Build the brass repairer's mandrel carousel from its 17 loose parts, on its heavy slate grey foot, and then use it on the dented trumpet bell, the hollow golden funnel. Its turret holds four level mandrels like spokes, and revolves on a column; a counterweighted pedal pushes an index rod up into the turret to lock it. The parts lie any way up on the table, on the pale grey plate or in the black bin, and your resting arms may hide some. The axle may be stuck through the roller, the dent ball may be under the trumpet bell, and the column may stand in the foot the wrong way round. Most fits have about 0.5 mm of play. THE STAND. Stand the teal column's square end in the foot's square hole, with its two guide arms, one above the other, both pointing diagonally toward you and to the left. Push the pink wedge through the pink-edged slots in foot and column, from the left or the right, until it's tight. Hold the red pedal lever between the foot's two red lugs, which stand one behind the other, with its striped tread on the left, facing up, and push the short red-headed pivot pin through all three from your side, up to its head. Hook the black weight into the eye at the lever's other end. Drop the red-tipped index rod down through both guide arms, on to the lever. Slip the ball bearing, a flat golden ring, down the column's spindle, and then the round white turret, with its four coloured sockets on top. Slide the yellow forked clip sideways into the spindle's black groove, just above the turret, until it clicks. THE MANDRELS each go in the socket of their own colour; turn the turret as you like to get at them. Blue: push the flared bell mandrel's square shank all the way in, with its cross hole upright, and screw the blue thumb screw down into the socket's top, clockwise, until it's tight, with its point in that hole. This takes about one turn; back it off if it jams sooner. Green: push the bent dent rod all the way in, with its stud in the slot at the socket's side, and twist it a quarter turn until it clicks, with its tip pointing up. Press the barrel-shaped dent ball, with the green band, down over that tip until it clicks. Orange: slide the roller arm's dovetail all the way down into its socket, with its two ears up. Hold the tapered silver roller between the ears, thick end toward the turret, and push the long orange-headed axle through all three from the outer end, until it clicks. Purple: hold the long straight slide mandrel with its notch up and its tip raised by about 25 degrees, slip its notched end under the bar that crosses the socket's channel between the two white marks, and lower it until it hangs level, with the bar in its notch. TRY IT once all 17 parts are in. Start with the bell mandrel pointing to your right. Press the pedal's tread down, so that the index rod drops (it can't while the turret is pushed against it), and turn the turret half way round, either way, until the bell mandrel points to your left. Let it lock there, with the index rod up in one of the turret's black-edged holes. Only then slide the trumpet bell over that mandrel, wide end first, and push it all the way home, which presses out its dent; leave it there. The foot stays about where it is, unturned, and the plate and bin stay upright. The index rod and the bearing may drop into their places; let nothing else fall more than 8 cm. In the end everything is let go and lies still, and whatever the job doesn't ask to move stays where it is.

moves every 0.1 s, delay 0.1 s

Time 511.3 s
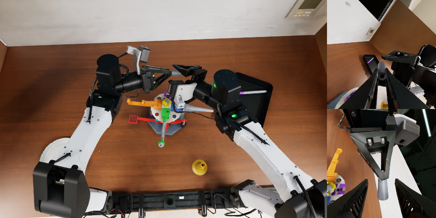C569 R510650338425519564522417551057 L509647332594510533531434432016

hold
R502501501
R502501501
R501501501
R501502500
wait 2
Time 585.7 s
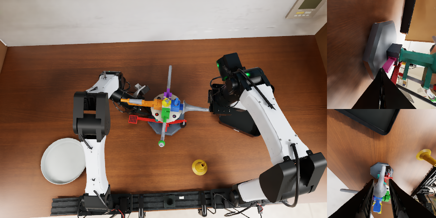C569 R545684319481598508501508400032 L490718325582550470548413486000

L505496500
L505497499
L504497499
L504497499
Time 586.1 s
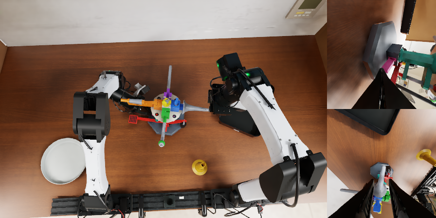C569 R545684319481598508501508400032 L490718325581551471549414485000

L504497499
L504497499
L504497499
L504497499
L504497499
L504497499
L504497499
L504497499
L504497499
L496498499500500499500
L489499498500501500500
L483499499
L478499500
L471501502501502501500
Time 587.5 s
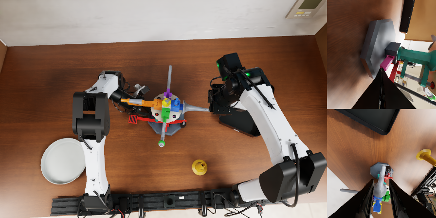C569 R545684319481598508501508400032 L490716324582549469547413487000

L464504501501503503500
L449511505502502504500
L435514510501500504500
L420509519504492504500
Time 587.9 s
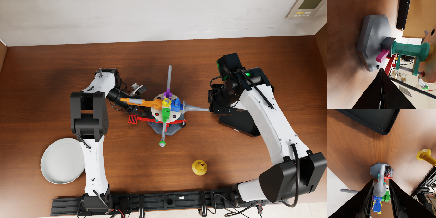C569 R545684319481598508501508400032 L485713323582546467544411487000

L413506521507486504500
L429503502503482505500
L448495486500481504500
L469490474497481503500
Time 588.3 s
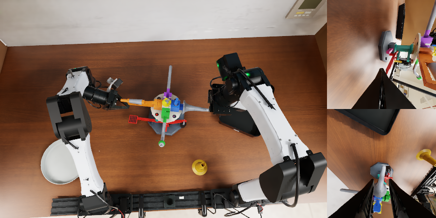C569 R545684319481598508501508400032 L465710329588546488545411488000

L483490473495482503500
L494499474491485502500
L500506475488487501500
L504512479487490502500
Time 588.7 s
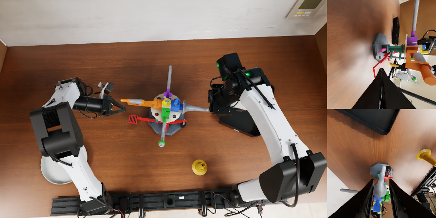C569 R545684319481598508501508400032 L465702323590544505544411491000

L507513482488492503500
L511513484488496504500
L512514484488499504500
L502516489490499505500
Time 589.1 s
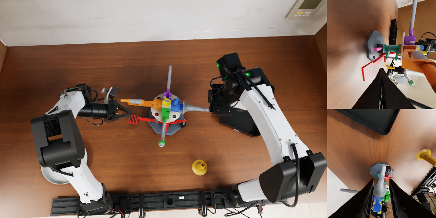C569 R545684319481598508501508400032 L472700319591541508541409496000

L493518492491498506500
L486518495493497507500
L485518496494498507500
L485518496495498508500
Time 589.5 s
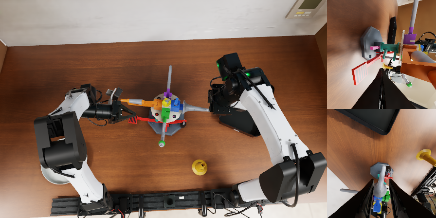C569 R545684319481598508501508400032 L475700318592540506540408500000

L485519496495499508500
L487519495495499508500
L488517496496499507500
L491514496496500505500
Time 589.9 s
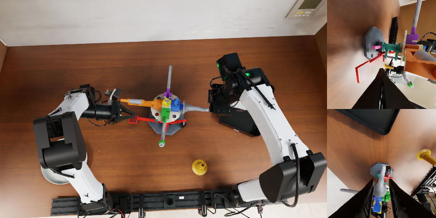C569 R545684319481598508501508400032 L474701317590542506542409502000

L495510498497500503500
L498507499
L499505500
L500503500
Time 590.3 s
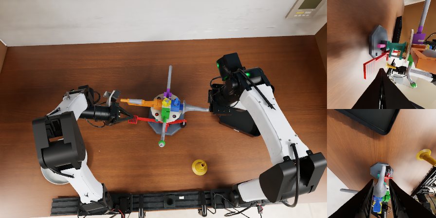C569 R545684319481598508501508400032 L472704317589546505546411504000

hold
hold
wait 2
R499504500 L497506502500500500500
R498509500 L494512503500499501500
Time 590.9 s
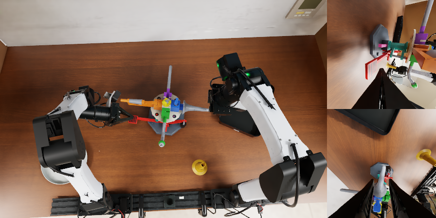C569 R545684319481598508501508400032 L472705317589546505546411505000

R497514499 L494517503
R498519497 L496517502
R499522495497501499500 L500518499
R499521495497501499500 L501519497
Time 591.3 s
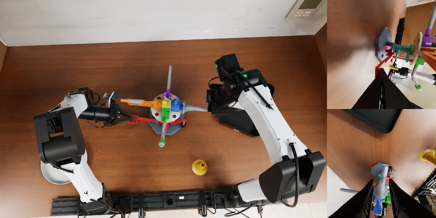C569 R543686320480598509501510400032 L470710318588546506546411505000

R500517495497501499500 L501515496
R500517494497501499491 L503513495
R500518495497502499491 L503512496
R500518495497502499495 L504512496
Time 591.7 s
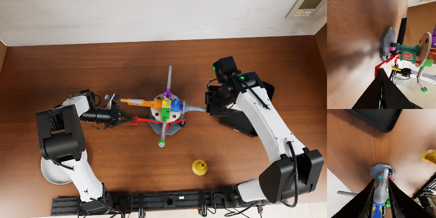C569 R543689320480598510501510401026 L471714318588546507546411505000

R501516495497501499500 L504510495
R502514495497501499500 L504510495
R502512495497501499500 L504510496
R502511495497501499500 L504509496
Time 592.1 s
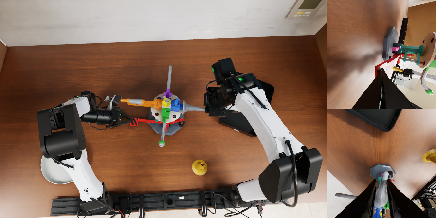C569 R542691320480598509501510400023 L471717318588547507546412504000

R502511495497501499500 L504507495
R502510495497501499500 L504505496
R502508496 L504504496
R501504498 L504504496
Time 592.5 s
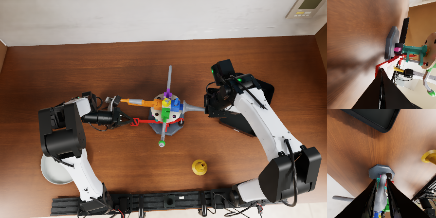C569 R542692319481598508501508400023 L471719318588547507546412505000

R501502499 L504503496
L504503496
L504503496
L504503496
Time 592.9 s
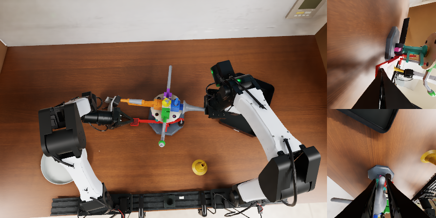C569 R543693318481598507500507400023 L471719318588547508546412505000

L504502497
L503502497
L503502497
L502502497
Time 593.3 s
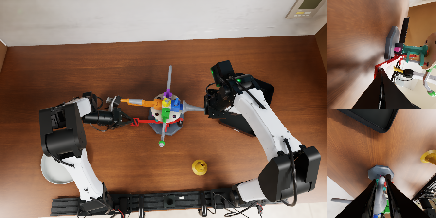C569 R543693318481598507500507400023 L471719318588546507546411505000

L501503498
L500503498
L500503498
L500503499
L500502499
L500502499
L499502499
L500502499
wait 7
R502500509503496499500 L500501498500501500500
R504500517507492498500 L501502498
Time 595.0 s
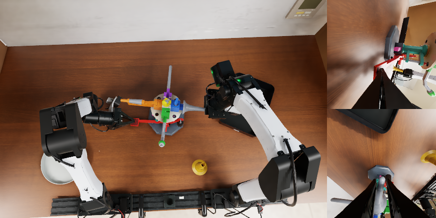C569 R543693319481598507500507400023 L472719317589546507545411505000

R504499526510486497500 L501502498
R502497530511482496500 L501502498
R500495535513478495500 L501502498
R498491540516476495500 L501502498
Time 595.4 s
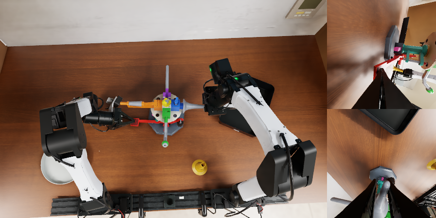C569 R542696324482598512513514402023 L472719317589546507545411505000

R495490540516475494500 L501502498
R493490538515474494500 L501502498
R490491537515473493500 L501502498
R488490537515473492500 L501502498
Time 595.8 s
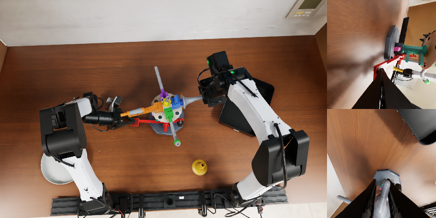C569 R541696335483596521536526410023 L472719317589546507545411505000

R486490535515473492500 L501502498
R482490534515473492500 L501502498
R479490531514472491500 L501502498
R477490530514472491500 L501502498
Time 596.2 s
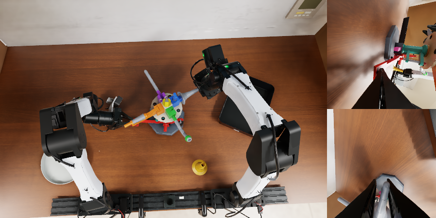C569 R538696345483594529558533425023 L472719317589546507545411505000

R475490529514472491500 L501502498
R474489528514472491500 L501502498
R472489526513473490500 L501502498
R471489525513473490500 L501502498
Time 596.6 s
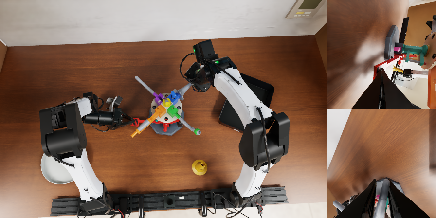C569 R531696353483592535577535447023 L472719317589546507545411505000

R469489523514473490500 L501502498
R468490521514473490500 L501502498
R466490519513473490500 L501502498
R464490518513473490500 L501502498
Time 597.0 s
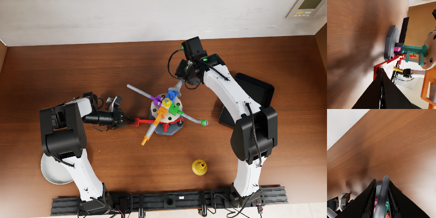C569 R522696359482590540591531472023 L472719317589546507545411505000

R463490515513473490500 L501502498
R462490513513473490500 L501502498
R460490510513473490500 L501502498
R459490508513473491500 L501502498
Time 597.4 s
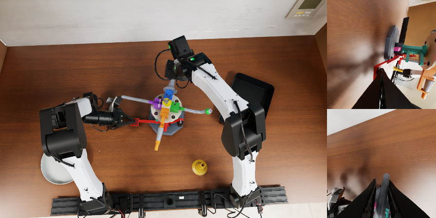C569 R511696362479588543597523499023 L472719317589546507545411505000

R458490504512473491500 L500502498
R458490501512473491500 L501502498
R458490497512473491500 L499498498
R458491494512473491500 L498493499
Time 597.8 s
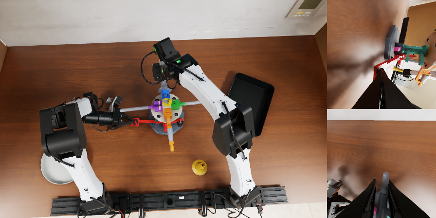C569 R499696362475586546596513526023 L472719317589546507545411505000

R458491491512473491500 L497488500
R458491488512473492500 L495483502
R460490484511472492500 L491484504504500501500
R462490482511472493500 L488485506506500501500
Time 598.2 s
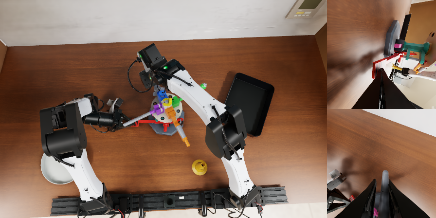C569 R487696358471584546586502551023 L472718315589546503545411510000

R464490479511472493500 L482485506508499501500
R466492476511472493500 L478486506508499501500
R470493470510472493500 L472486505509498501500
R474495466510472493500 L470485506510498500500
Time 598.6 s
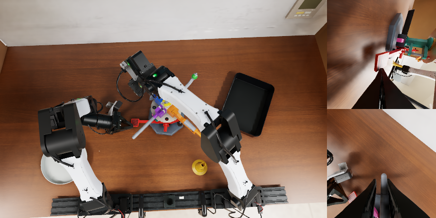C569 R476696351465582545569490572023 L470718311588548499547413511000

R479489467509474495500 L471485508511497499500
R483480470509476498500 L473485509511497498500
R488479477507482499500 L477486510511497498500
R490480482506485501500 L480487512510497498500
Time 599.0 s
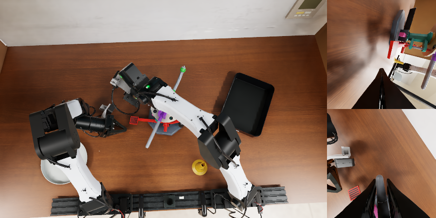C569 R471699342462582542550480585023 L463718307587548499548413511000

R491480486505488502500 L484487514510497498500
R492479487504490503500 L488487516509496498500
R492480487503491503500 L490487517509496498500
R492480487503492503500 L490486517508495498500
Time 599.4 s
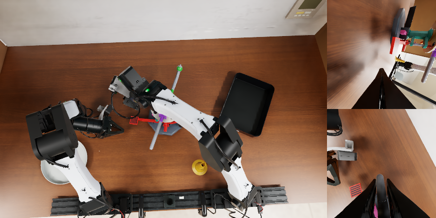C569 R470699340460582541542476588023 L461718306587549498549413508000

R492479487503491503500 L490486517508495497500
R492479486503491503500 L491486518507495497500
R492479485503490503500 L493487515506496497500
R491479485503490504500 L497490510505497497500
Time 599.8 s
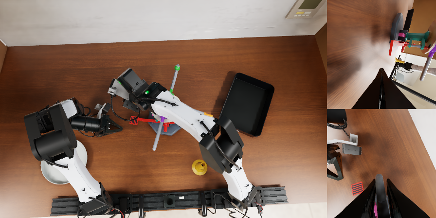C569 R469699338459582540537475589023 L459717308587549501549413506000

R491479485503490504500 L499493506503498498500
R492479485503490504500 L500495503
R492479484503490503500 L500497502
R492479484504490503500 L499497501
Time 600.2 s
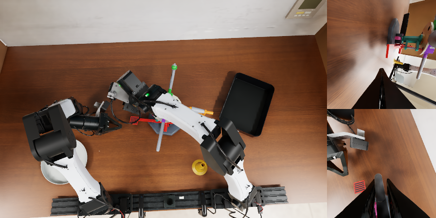C569 R469699335457582539531473591023 L459715310588546505546411505000

R492480485504490504500 L499498501
R493479486504490504500 L499498501
R494479486503491503500
R493479485503490503500
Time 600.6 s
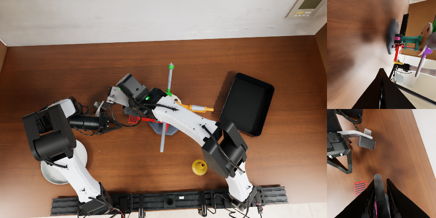C569 R468699332456581538526471592023 L459715310589546505546411505000

R493480486502492504500
R493481488502493504500
R493481489501494504500
R493481489501495504500
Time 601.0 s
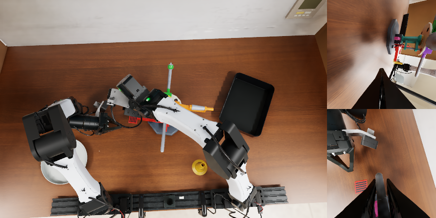C569 R468698332455581538522469593023 L459715310588546505546411504000

R493481489500495504500
R493481489500495504500
R494483491500496504500
R495488495500497503500
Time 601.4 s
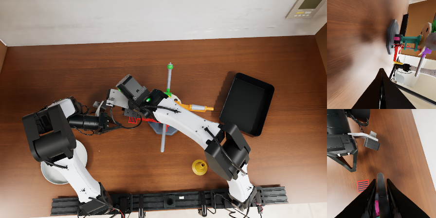C569 R467696330453580537520469593023 L459715310588546505546411504000

R498495498
hold
R501501502
R501501502
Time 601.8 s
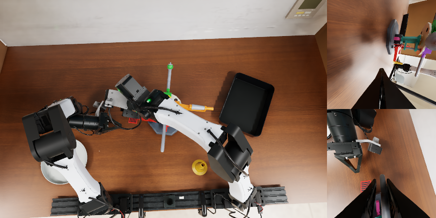C569 R466693328450579536519470593023 L459715310588546505546411504000

R501501502
R501501502
R501501502
R500501502
R500501502
R500501502
hold
R500501502
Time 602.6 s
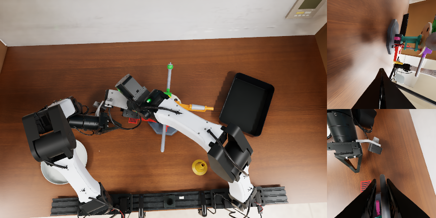C569 R466693328450579536519470593023 L459715310588547505547412504000

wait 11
R504498498
R507495496499500498500
R511490494
R513485494
R518481490498500498500 L501499497501502500500
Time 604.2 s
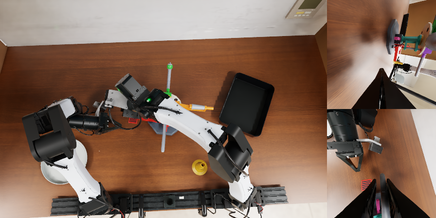C569 R466693328451580535518470594023 L459715310588547505547412504000

R523477485497500497500 L502498494501503500500
R528464482496498497525 L501483492508507502500
R530454481496497497525 L500469490515510504500
R532442495496497499511 L506454491524514506540
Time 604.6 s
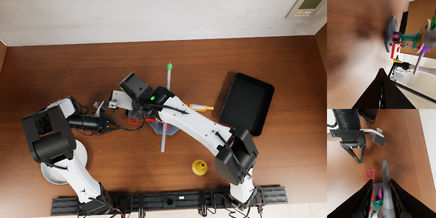C569 R474690323458586529515475596042 L459711308588547502547412502000

R532430513499499502500 L513448491529518507540
R543437529499501503500 L526449490531523507525
R550454535498502502500 L537452490531527507500
R558480534495504499500 L546460489530530508500
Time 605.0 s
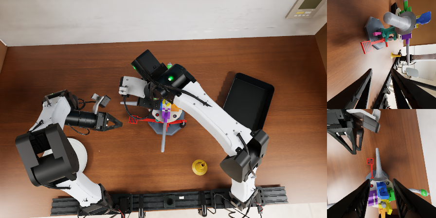C569 R488670327460588524516481597048 L464693304585553502551419470041

R561497532493504497500 L549466488528532508500
R565506525492505498500 L551475486526533508500
R567506521493506499500 L551482485524533509500
R568507513494507500500 L551489484524532508500
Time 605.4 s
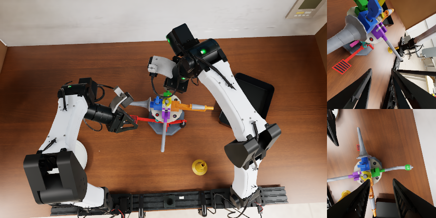C569 R511667338465591521525488596048 L480681299578561490539439432041

R568509506493507500500 L550492486525532508500
R562508497494506501500 L550495485525532507500
R556503492497506502500 L550498485525533506500
R546500488499505502500 L551503484524534504500
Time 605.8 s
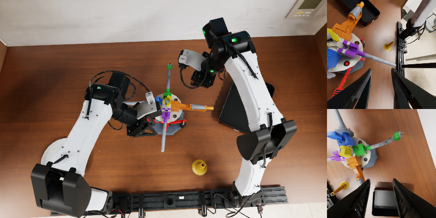C569 R534672343469594516536496593048 L497678293568571481513462408041

R539499488500504502500 L551507484524535503500
R532502486500504501500 L552514481522536501500
R527505484499504501500 L552522480519537500500
R516502486 L547533479514536499500
